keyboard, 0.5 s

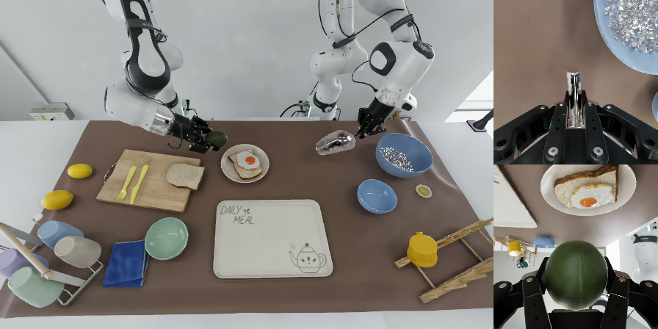R -95 610 540, 81 58 6, -9 2 100, 62. L 467 679 647, -13 99 -4, 31 0 -95, 17. Camera 795, 1 81 59, 100 -1 0

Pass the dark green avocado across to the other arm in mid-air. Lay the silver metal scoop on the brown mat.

R> d137 r22 s15 i1 q1 l9 x40 L> f48 x17
